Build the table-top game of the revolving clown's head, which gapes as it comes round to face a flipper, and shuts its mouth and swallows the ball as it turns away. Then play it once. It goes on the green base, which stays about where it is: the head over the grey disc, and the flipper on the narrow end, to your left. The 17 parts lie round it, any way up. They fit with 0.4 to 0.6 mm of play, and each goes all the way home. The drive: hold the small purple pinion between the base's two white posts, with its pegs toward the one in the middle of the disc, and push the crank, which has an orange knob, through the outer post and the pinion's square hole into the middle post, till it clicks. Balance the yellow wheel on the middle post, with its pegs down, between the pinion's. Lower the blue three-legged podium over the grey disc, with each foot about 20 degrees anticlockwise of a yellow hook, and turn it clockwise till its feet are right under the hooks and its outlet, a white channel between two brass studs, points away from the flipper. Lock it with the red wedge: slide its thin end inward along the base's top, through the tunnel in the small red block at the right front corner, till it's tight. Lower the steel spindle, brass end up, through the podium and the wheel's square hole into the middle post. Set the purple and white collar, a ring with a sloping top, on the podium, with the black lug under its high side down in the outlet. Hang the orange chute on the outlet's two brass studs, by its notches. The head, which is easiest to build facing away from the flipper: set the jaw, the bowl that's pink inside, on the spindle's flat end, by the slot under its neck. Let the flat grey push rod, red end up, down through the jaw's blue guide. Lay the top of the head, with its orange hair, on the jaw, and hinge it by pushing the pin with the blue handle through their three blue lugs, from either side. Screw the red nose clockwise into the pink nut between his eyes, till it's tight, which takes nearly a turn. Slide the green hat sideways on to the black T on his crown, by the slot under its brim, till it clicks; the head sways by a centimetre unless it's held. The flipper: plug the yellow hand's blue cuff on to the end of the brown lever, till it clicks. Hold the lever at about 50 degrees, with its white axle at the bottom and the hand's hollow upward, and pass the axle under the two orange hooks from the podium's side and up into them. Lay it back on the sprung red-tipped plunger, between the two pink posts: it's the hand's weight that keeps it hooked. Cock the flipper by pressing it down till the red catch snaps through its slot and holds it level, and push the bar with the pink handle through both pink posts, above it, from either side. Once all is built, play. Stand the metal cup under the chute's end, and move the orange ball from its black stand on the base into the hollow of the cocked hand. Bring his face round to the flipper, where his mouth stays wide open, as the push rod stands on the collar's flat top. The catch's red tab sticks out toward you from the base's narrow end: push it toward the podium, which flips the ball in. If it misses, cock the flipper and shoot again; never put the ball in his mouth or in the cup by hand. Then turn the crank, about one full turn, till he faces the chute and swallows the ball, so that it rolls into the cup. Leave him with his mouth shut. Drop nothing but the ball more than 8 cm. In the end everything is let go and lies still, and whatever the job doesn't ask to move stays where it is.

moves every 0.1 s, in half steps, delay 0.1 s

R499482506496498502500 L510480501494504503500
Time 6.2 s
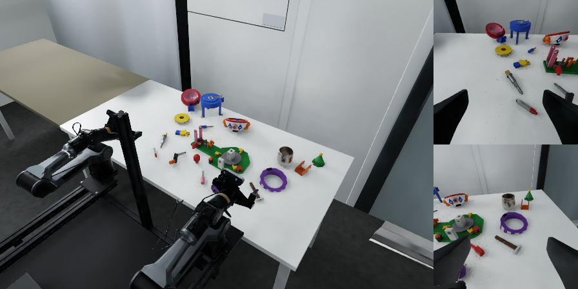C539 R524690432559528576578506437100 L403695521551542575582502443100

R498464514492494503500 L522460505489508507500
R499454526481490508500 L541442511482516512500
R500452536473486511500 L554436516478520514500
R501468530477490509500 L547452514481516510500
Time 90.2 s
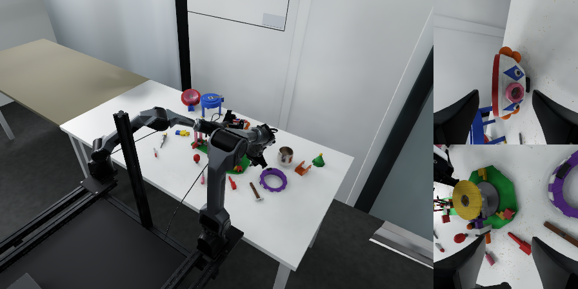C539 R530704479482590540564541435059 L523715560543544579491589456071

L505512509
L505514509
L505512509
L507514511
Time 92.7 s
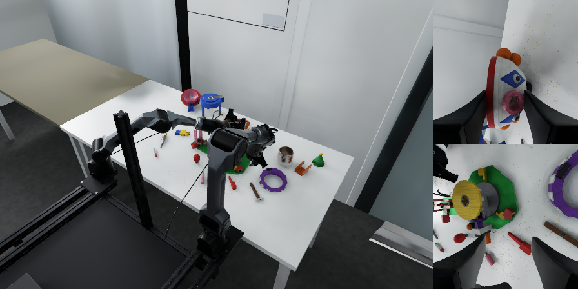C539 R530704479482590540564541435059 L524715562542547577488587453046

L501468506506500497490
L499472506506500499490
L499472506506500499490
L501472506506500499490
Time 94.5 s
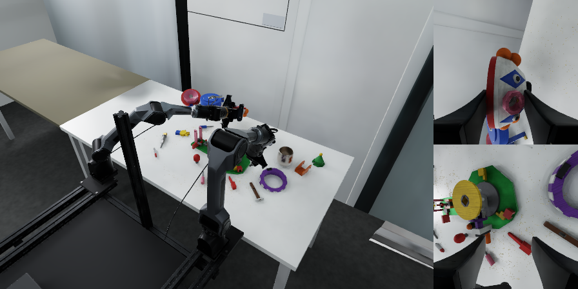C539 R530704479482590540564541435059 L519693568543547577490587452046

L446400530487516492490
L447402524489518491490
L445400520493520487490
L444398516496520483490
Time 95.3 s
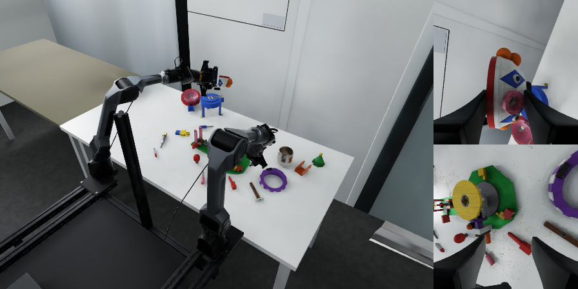C539 R530704479482590540564541435059 L494660580559545567494585448046

L442494535506506483490
L447516538506502487490
L451526541505498489490
L451530543505494489490
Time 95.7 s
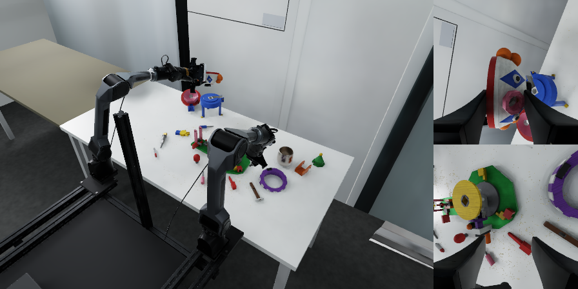C539 R530704479482590540564541435059 L483663587561542567497586449046

L470518529505496489490
L468520529505494491490
L464526532505490491490
L455538537505488493490
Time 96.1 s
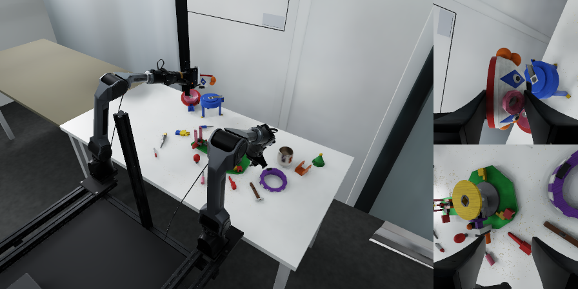C539 R530704479482590540564541435059 L476669592559541570500587450046

L468526529505490493490
L464530530504488496490
L458540531504486496490
L449554536504482498490
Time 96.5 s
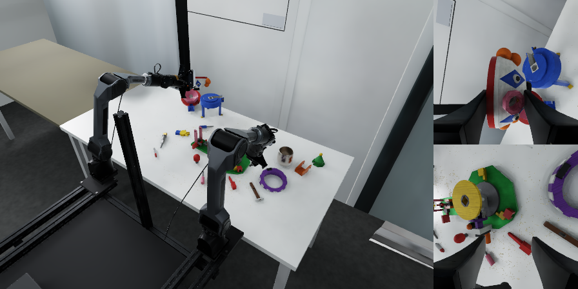C539 R530704479482590540564541435059 L469674596556540573503587451046

L460544530502486498490
L456542531504484500490
L448544530504482500490
L438552533504480502490
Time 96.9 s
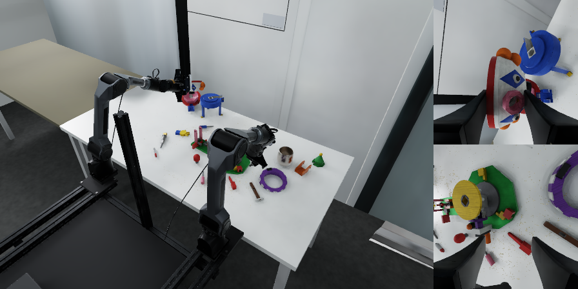C539 R530704479482590540564541435059 L461681600549540577504587452046

L453542527502484500490
L449542524504482502490
L443544524504480504490
L431552526503478506490
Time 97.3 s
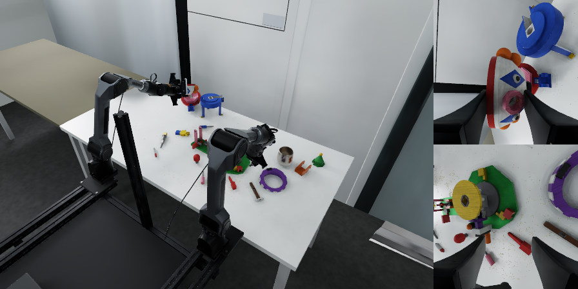C539 R530704479482590540564541435059 L453688602542542581505588452046

L445542522504482504490
L441542519504482504490
L437544519503480506490
L427552518503478508490
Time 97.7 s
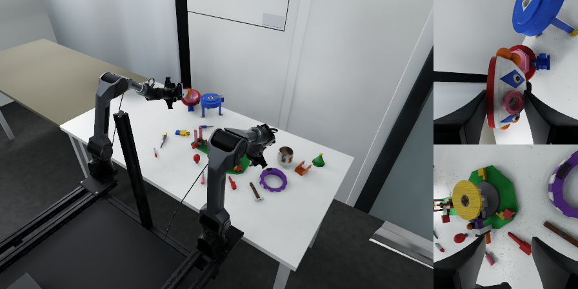C539 R530704479482590540564541435059 L444695605534543584506588452046

L442542515503482506490
L440544511503482508490
L435546508503480510490
L427552508503478510490
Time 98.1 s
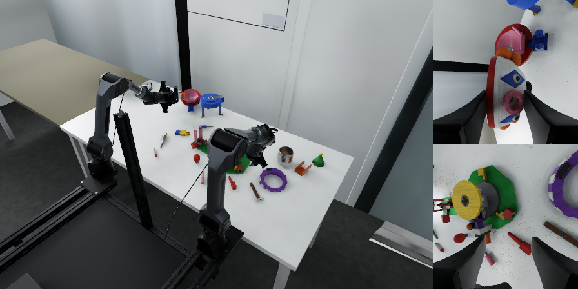C539 R530704479482590540564541435059 L435702606525545586505588453046

L441542507503482508490
L455542507503486506490
L465542504504488504490
L467542504504488504490
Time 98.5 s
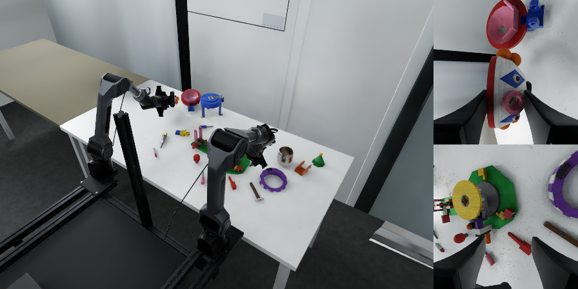C539 R530704479482590540564541435059 L428708606517546587504588453046

L475542503502492502490
L484536502502494500490
L490530503504494500490
L494526501504496500490
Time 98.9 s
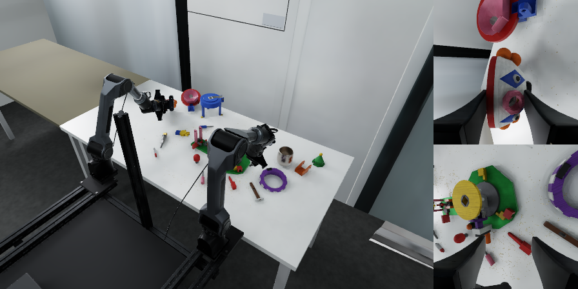C539 R530704479482590540564541435059 L425714606515547587505588452046

L494522501
L494522501
L494524501
L494522501
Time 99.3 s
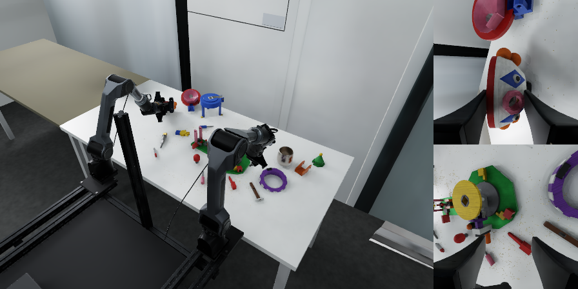C539 R530704479482590540564541435059 L425716607514546587505588453046

L494514501
L494510499
L494510499
L494510499
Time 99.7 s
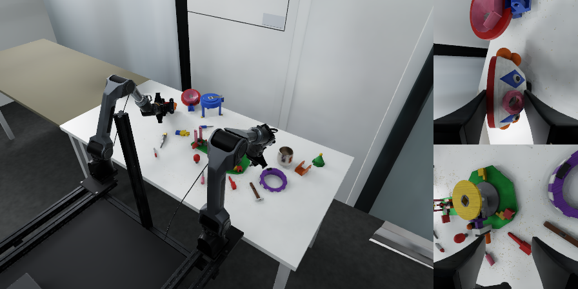C539 R530704479482590540564541435059 L425717607514546588505588453046

L492508499
L494508499
L496506500
L498504498
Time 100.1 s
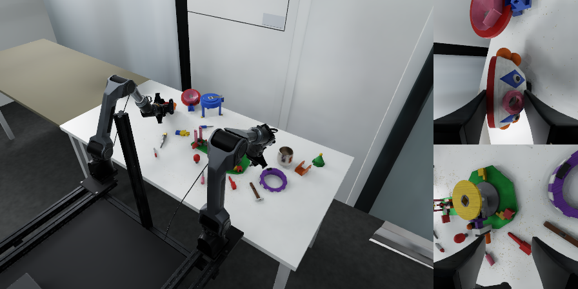C539 R530704479482590540564541435059 L424718607513545589505589455046

L498504498
L500504498
hold
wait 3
L500502498500500500519
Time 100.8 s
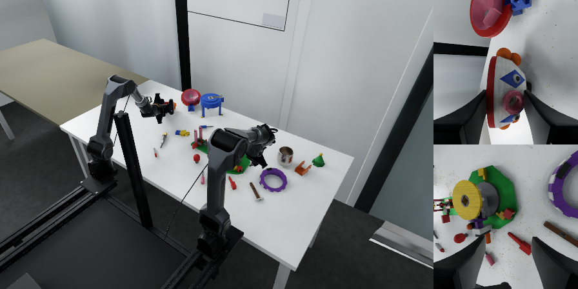C539 R530704479482590540564541435059 L424718607513544589505589455046

L500502498500500500519
L500502500500500500512
hold
hold
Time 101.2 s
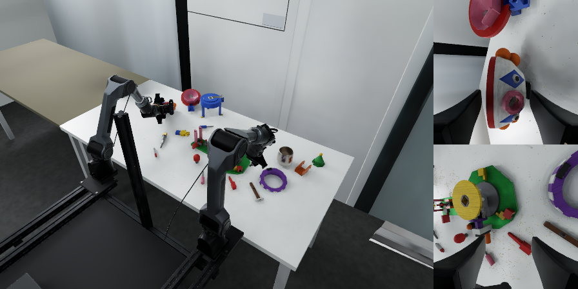C539 R530704479482590540564541435059 L424718607513545588505589454064

hold
L498490486
L495486471
L496480465
L497478475
L498478482
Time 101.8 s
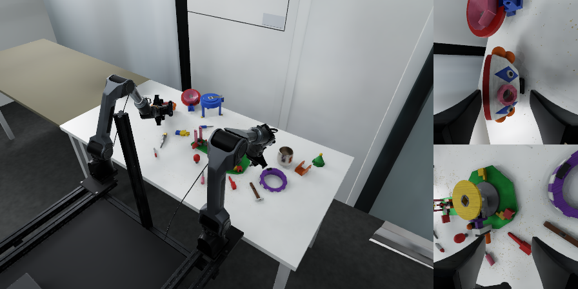C539 R530704479482590540564541435059 L423718602513546588504588454064

L496480483
L498480484
L498480484
L498482486
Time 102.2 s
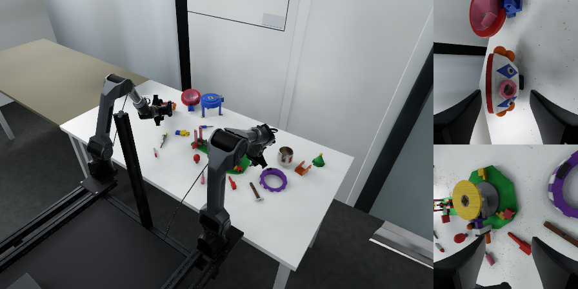C539 R530704479482590540564541435059 L423716599513545588505589454064

L498482486
L497484488
L499486492
L500488496
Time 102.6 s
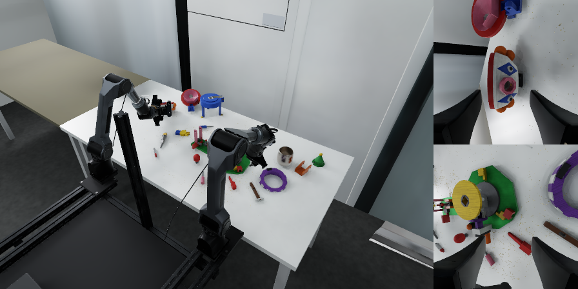C539 R530704479482590540564541435059 L423715597513545588505589454064

L500488498
L500488500
L500490500
L500490500
